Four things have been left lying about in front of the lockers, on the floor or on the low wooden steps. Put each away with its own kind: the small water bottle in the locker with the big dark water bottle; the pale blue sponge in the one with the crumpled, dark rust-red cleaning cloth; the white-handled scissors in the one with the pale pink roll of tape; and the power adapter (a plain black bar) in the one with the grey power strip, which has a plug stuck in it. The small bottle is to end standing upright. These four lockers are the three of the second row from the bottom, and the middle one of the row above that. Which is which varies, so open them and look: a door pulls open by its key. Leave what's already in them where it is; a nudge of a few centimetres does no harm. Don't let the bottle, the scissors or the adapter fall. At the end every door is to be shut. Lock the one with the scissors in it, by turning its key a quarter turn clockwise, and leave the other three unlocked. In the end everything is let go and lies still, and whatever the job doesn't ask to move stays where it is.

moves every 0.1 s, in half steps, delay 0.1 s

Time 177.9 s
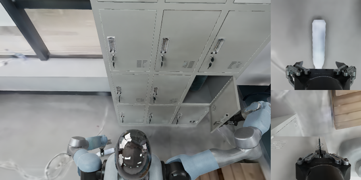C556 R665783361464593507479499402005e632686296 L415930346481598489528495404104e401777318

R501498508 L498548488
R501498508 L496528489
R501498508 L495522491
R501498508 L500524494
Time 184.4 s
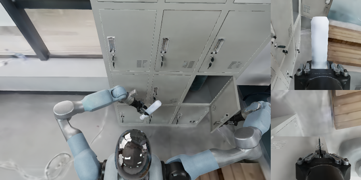C556 R665783361464593507479499402005e632686296 L532765377570569484498479402048e400702346

R501498508 L524432452500510494490e501464491
R501498508 L512470479e501486497
R501498508 L506490494
R501498508 L506494498
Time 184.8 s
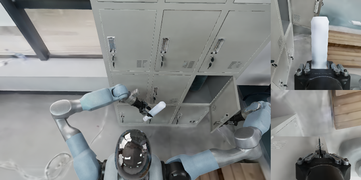C556 R665783361464593507479499402005e632686296 L535757372571568481494479402048e400696345

R501498508 L506494498
R501498508 L506494498
R501498508 L506494498
R501498508 L504496499
R501498508
R501498508
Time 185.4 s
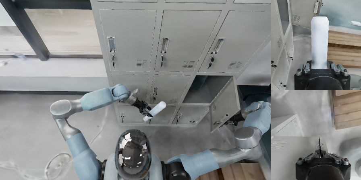C556 R665783361464593507478499402008e632686296 L535757372571568481494479402048e400696345

R501498508502502499540
R501498508502502499540
R499500504500500500540
R498500501500500500540
R501500497500500500534
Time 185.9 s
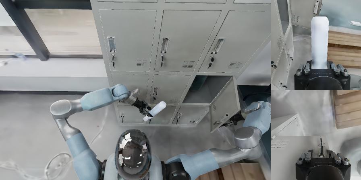C556 R665783363464593508478500403056e632686296 L535757371571568481494479402048e400696345

R501500497500500500522
R499500498498500501508
hold
hold
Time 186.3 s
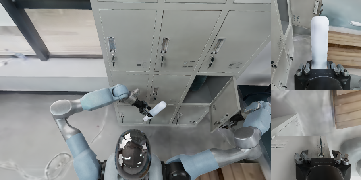C556 R665783362463593508478499403077e631686296 L535757371571568481494479402048e400696345

hold
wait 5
R504504492500504500500e502498493
R517514473496518499500e504496482
R528532444487536500500e508498466
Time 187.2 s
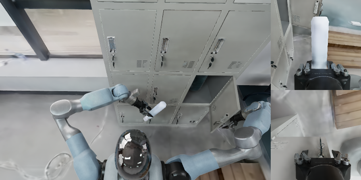C556 R666783361465593509472499404077e632686294 L535757371571568481494479402048e400696345

R537550414481550500500e512500454
R538566397479556501500e512502446
R533578384477558501500e513506445
R523584379475556500500e512510448
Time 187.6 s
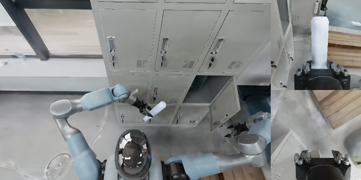C556 R675795342469595508437486424077e634686286 L535757371571568481494479402048e400696345

R510578389477548499500e510512454
R500564411481534500500e508512466
R496542442488520502500e506510479
R494520477496508501500e501506491
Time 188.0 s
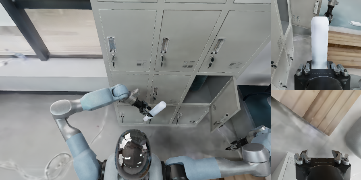C556 R676808323471596503419477446077e635688279 L535757371571568481494479402048e400696345

R497506497
R496502501
hold
hold
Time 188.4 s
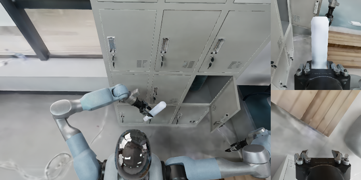C556 R676808323471596503418477447077e636690277 L535757371571568481494479402048e400696345

R463514516506498511500e504510494
R370542558522494535500e511536484
R244554612543488566500e520570470
R309534578531490549500e514552479
R259492599539488561500e514566479
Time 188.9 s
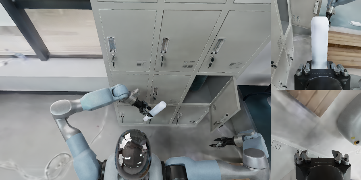C556 R642816337442580518431465437077e638699274 L535757371571568481494479402048e400696345

R159418653563488589500e514600479
R232438595543488568500e510580486
R254374579545486567500e504578499
R225284593561488589500e500602506
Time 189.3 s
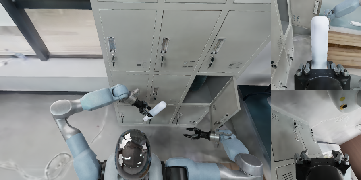C556 R591799362413533536453462420077e640715272 L535757371571568481494479402048e400696345

R287342545541486567500e498582507
R353340515533488554500e495562510
R369316512536492558500e490564516
R386344491529488549500e490556516
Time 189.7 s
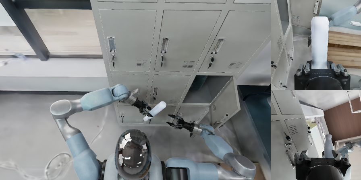C556 R552761369408476530477472407077e639728273 L535757371571568481494479402048e400696345

R458434493513494519500e496520508
R491486497
hold
hold
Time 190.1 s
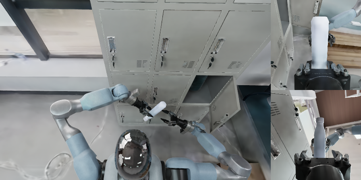C556 R547753368409467526482475405077e638734276 L535757371571568481494479402048e400696345

hold
R472490505e499506503
R423472515e496522512
R410460513e494526515
R448472500e496514508
R487490498
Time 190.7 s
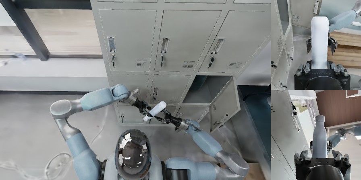C556 R534748371409467526482475405077e638737277 L535757371571568481494479402048e400696345

hold
hold
hold
R500500500498502501460
R500500500498500501460
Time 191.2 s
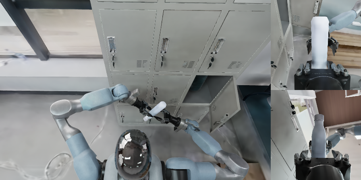C556 R534748371409467526482475405067e638737277 L535757371571568481494479402048e400696345

R499502498500500500460
R496500495500500500460
R496500495500498500460
R496500495500498500460
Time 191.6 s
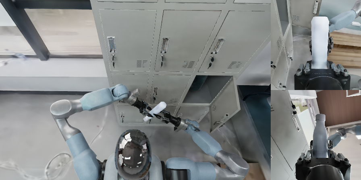C556 R534748371410467527481475405047e638737277 L535757371571567480493479403048e400696345

R496500495500498500460
R496500495
R496500495
R496500495
R496500495
R496500495
R496500495
R496500495
R496500495
R496500495 L501500502502500499532
R496500495 L501500502502500499532
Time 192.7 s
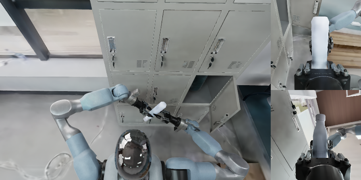C556 R534748371409467527481475405047e638737277 L536757371571567481493479402050e400696345

R499500496 L499502503500500500528
R503496503 L496504499500500500510
R503496503 L497506499
R501498504 L497504499
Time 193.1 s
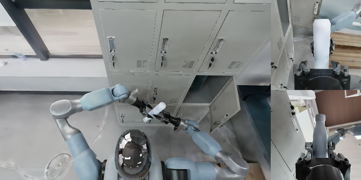C556 R533748370409467526482474405047e638737277 L536756372572567481493480402078e400696345

hold
hold
L467470509
L435440515
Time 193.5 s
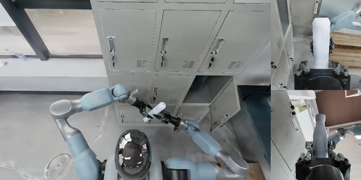C556 R534748370409467526482475405047e638737277 L533755371571567480492479403078e399695344

L453450522e477458468
L487482511e498470488
hold
hold
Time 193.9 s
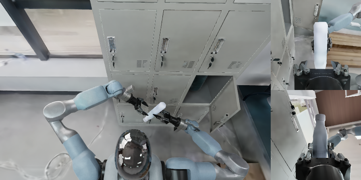C556 R534748370409467526482475405047e638737277 L527750374572567481494480402078e395691340

L501496497
L501496497
L501498497
hold
L500496500e497502499
L493484504508502493500e484510490
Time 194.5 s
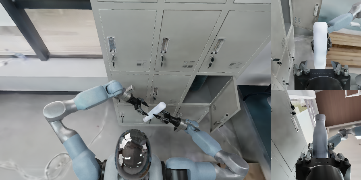C556 R534748371409467526482475405047e638737277 L527749373572567481493480402078e394692338

L480470511518504484500e460524475
L462458513525506479500e441538461
L449448511532508477500e432548447
L434440509542510474500e422554431
